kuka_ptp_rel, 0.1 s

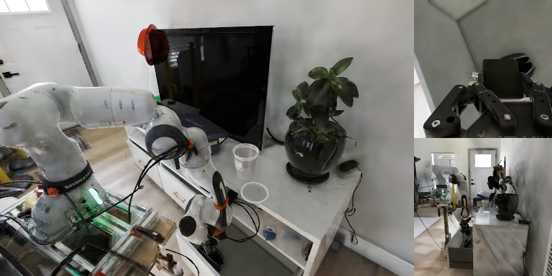R joints -50 95 1 -84 126 155 49, 288 -287 213, 43 2 -90, -64 -70 -32, 59. Camera -203 -629 1168, 73 45 -52, 48 -88 -9

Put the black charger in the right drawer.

PTP_REL {A1 0.07, A2 0.42, A3 0.13, A4 0.46, A5 -0.50, A6 0.36, A7 0.81}
GRIP(18.3)
